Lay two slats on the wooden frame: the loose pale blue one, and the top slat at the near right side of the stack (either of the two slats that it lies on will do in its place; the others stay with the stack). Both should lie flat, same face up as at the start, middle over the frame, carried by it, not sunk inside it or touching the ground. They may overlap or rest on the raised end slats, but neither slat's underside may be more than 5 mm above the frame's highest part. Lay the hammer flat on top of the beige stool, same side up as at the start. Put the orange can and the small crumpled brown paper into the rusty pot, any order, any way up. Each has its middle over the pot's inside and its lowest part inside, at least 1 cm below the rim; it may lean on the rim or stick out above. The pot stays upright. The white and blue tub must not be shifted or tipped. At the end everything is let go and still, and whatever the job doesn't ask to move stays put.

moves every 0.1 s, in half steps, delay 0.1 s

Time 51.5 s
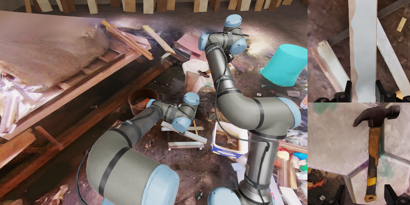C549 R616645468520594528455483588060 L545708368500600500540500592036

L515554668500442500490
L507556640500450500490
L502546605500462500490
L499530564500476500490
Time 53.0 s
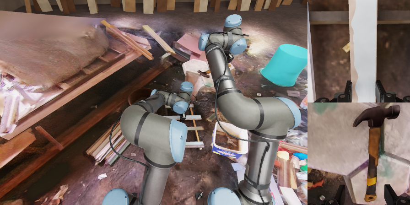C549 R616645468520594528455483588060 L547724403500600500498500600036

hold
hold
hold
L500502498500500500524
L500500498500500500524
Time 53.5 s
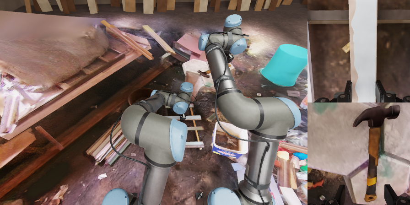C549 R616645468520594528455483588060 L547725403500600500498500600036

L500500498500500500524
L500500500500500500519
L500482500500500500507
L500464500
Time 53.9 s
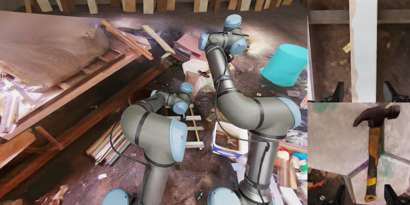C549 R616645468520594528455483588060 L547725403500600500498500600060

L492430487
L483414475
L470406455
L461412446
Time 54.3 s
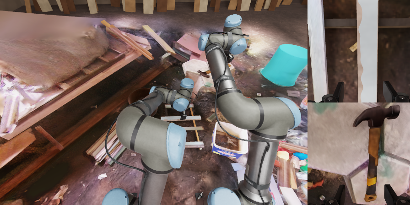C549 R616645468520594528455483588060 L545713400500600500498500600060

L461426446
L467440457
L483468477
L493486491
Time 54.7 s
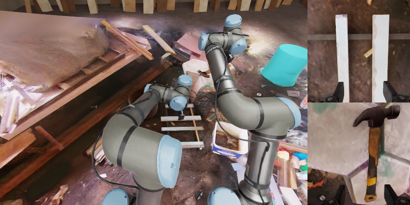C549 R616645468520594528455483588060 L539701391500600500498500600060

hold
hold
hold
hold
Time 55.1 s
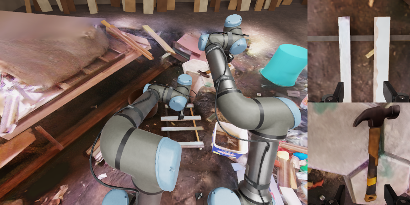C549 R616645468520594528455483588060 L539700391500600500498500600060

hold
hold
hold
hold
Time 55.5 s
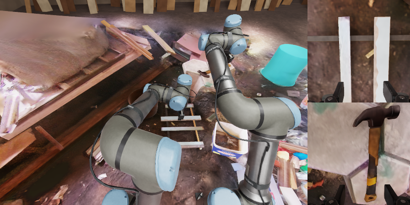C549 R616645468520594528455483588060 L539700391500600500498500600060

hold
hold
hold
hold
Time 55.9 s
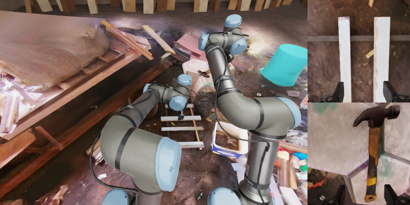C549 R616645468520594528455483588060 L539700391500600500498500600060

done
